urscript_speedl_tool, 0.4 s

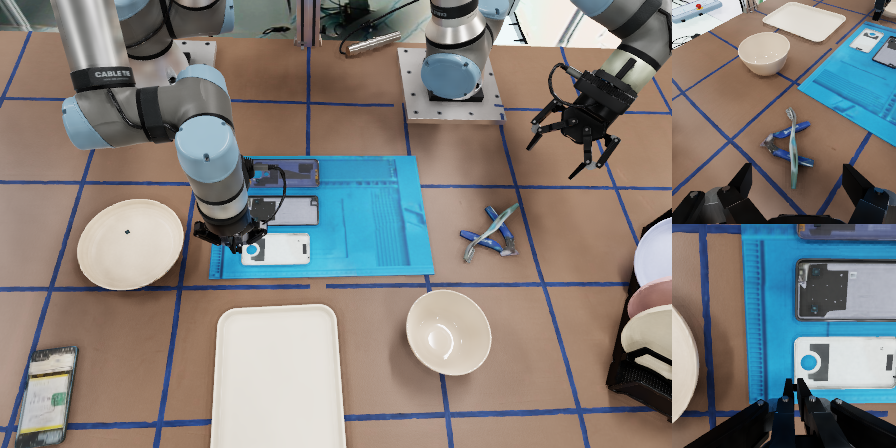R -140 760 358, 0 100 0, 100 0 6, 7. L 448 649 495, -44 77 -46, -68 5 73, 88. Camera 814, 6 88 48, 100 -7 0

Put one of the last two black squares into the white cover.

speedl(in_tool([0.000, 0.007, 0.005, 0.00, 0.00, 0.00]), a=5) # right
rq_move(254) # right
speedl(in_tool([0.000, 0.000, 0.000, 0.00, 0.00, 0.00]), a=5) # left
rq_move(0) # left
